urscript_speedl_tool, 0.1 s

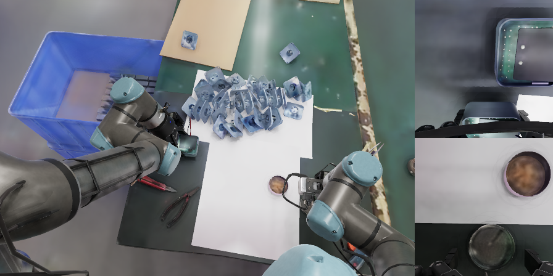R 326 878 214, 0 100 0, 14 0 99, 87. L -81 873 411, 41 91 -6, 15 0 99, 69. Camera 902, 0 89 45, 100 0 0

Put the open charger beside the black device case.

speedl(in_tool([0.006, 0.001, 0.013, 0.00, 0.00, 0.00]), a=5) # right
rq_move(0) # right
speedl(in_tool([0.004, 0.000, 0.009, 0.00, 0.00, 0.00]), a=5) # left
rq_move(170) # left
